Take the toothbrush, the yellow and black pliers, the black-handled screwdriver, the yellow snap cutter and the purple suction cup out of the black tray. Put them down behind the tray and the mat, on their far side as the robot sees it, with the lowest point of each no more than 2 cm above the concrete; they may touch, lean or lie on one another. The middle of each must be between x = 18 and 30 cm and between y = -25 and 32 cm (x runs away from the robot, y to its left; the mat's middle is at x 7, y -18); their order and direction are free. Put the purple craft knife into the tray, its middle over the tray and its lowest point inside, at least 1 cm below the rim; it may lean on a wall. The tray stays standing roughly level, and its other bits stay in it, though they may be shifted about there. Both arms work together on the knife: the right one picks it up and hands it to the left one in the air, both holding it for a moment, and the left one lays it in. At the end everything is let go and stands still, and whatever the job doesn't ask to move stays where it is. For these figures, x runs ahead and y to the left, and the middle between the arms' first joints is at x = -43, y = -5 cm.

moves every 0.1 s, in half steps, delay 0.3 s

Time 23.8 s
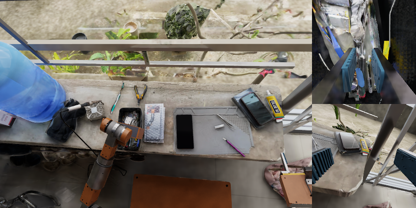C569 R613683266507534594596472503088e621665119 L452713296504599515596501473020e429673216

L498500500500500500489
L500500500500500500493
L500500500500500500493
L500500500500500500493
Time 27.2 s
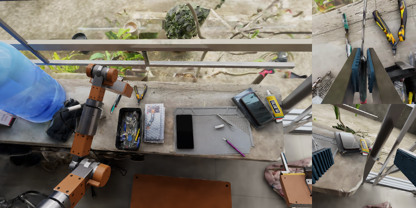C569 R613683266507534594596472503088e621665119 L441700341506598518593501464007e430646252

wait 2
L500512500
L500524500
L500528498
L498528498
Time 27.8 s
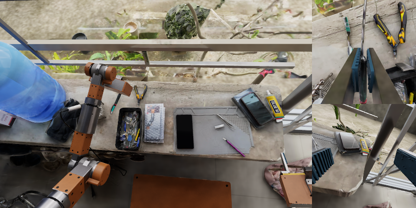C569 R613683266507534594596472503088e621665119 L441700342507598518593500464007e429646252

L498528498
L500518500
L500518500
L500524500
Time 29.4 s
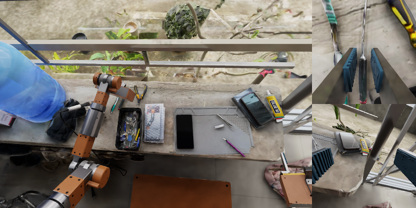C569 R613683266507534594596472503088e621665119 L440716342507598518593500464018e428649250

L500488500
L500476500
L500474500
L500472500
L500472500498506500540
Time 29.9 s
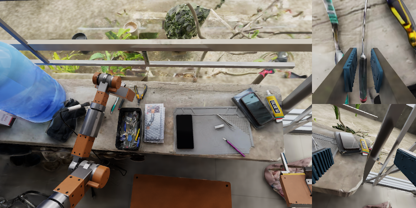C569 R613683266507534594596472503088e621665119 L440714341507598518593500464018e428648250

L500472502498512502540
L500468504500514502540
L500470500500514502533
L500472500500514502520
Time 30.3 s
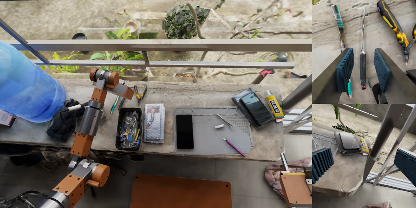C569 R613683266507534594596472503088e621665119 L441709341507598517592500461034e428647251

L500484502500508502508
L500496502
hold
hold
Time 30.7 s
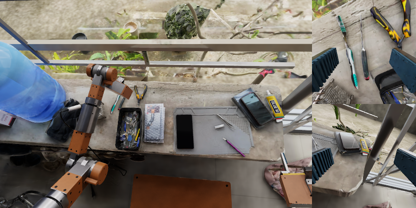C569 R613683266507534594596472503088e621665119 L441703342507598516588502452072e428646253

hold
L502498494500506500500e498502498
L507496479498518504500e495512490
L515496459499536508500e493524482
L526496436497552510500e488536471
L534498415495564512500e485542463
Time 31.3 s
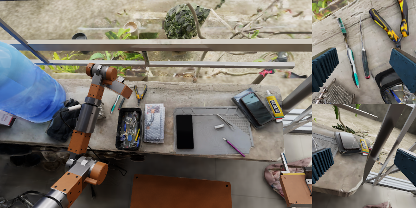C569 R613683266507534594596472503088e621665119 L441702341507599516586502449072e427646252

L539498399495574512500e485546457
L542500383493578513500e485548451
L541502377493578511500e485546451
L538502379492576507500e487540453
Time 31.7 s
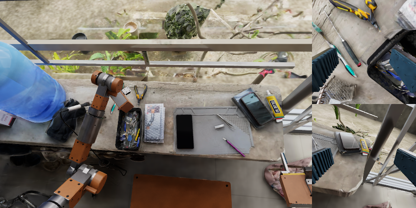C569 R613683266507534594596472503088e621665119 L447701326504599510557506418072e425653246

L528502390490566507500e489532459
L520500412492550505500e492524470
L512500449496530502500e495514480
L503500482498510500500e497506492
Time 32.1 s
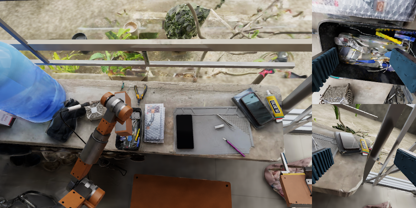C569 R613683266507534594596472503088e621665119 L455700300501600503503503400072e422662237

L500500496
hold
hold
hold
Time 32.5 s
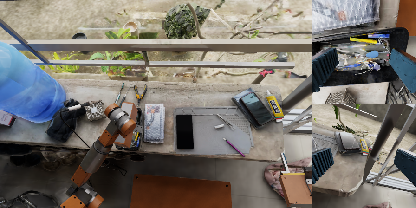C569 R613683266507534594596472503088e621665119 L458700291500600500484500401072e421664234

L500512500
L500524500
L500530498
L500528500
L500522500
L500522498
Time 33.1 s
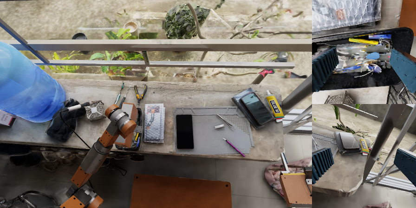C569 R613683266507534594596472503088e621665119 L458703291500600500485500401072e421665233

L500526498
L500528498
L500526500
L502526500
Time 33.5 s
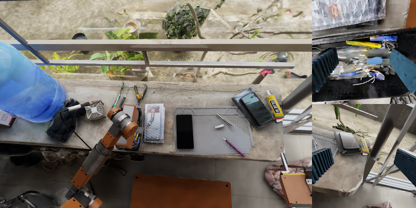C569 R613683266507534594596472503088e621665119 L458709291500600500485500401072e420666231

L500526498
L500516498500500500481
L500504498500500500481
L500500500500500500489
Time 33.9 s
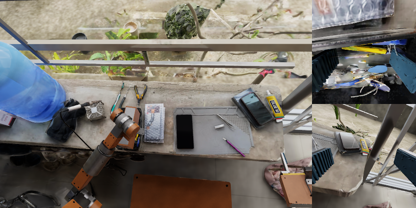C569 R613683266507534594596472503088e621665119 L458714291500600500485500401072e419667229

L500500500500500500495
L500500498500502500495
L500502500500502500495
L498488500500500500505
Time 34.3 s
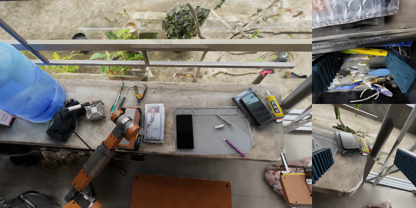C569 R613683266507534594596472503088e621665119 L458715291500600500485500401059e419668229

L496476500
L496472502
L496472502
L496472502
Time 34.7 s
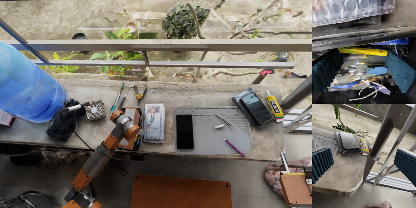C569 R613683266507534594596472503088e621665119 L457714291500600500484500401059e419667229

L498482502
L500482502
L500476500
L500472500
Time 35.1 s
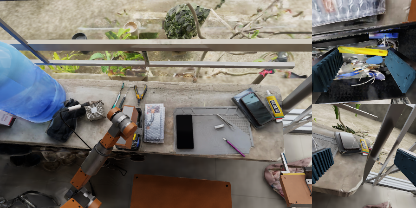C569 R613683266507534594596472503088e621665119 L456709291500600500484500401059e419666231

L500472500
L502476502
L502488502
hold
